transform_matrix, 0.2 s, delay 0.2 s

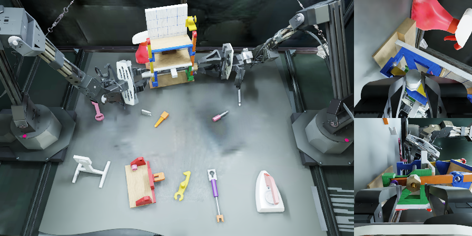R 266 -65 82, -24 97 -2, 2 2 100, 35. L 220 129 84, 76 -54 -35, 49 12 87, 19. Camera -428 0 810, 54 2 -84, 2 -100 -1
right matrix: -0.969 0.018 -0.245 0.266 -0.244 0.024 0.969 -0.065 0.023 1.000 -0.019 0.082; gripper: 0.035
left matrix: 0.426 0.486 0.763 0.220 0.831 0.123 -0.542 0.129 -0.358 0.865 -0.352 0.084; gripper: 0.019

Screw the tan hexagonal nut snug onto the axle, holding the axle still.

right matrix: -0.972 0.020 -0.236 0.264 -0.235 0.028 0.972 -0.057 0.026 0.999 -0.023 0.083
left matrix: 0.426 0.486 0.763 0.220 0.831 0.124 -0.543 0.129 -0.359 0.865 -0.351 0.084; gripper: 0.000
